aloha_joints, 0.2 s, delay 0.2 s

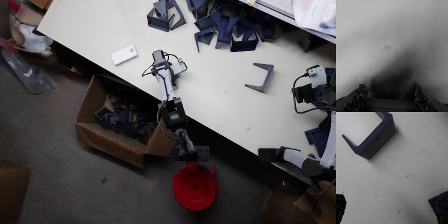R joints -11 84 92 -77 -12 -29, 312 -253 995, 38 13 -92, 34 -94 1, 88. L joints 17 128 98 -54 15 77, 444 318 763, 17 -23 -96, -88 -48 -4, 48. Camera 137 215 1939, 8 11 -99, 0 -99 -11
[0.288, 2.241, 1.717, -0.935, 0.270, 1.345, 0.51, -0.191, 1.465, 1.604, -1.345, -0.201, -0.504, 0.94]

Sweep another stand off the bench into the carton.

[0.443, 2.380, 1.946, -1.093, 0.253, 1.401, 0.51, -0.148, 1.634, 1.585, -1.258, -0.295, -0.853, 0.92]
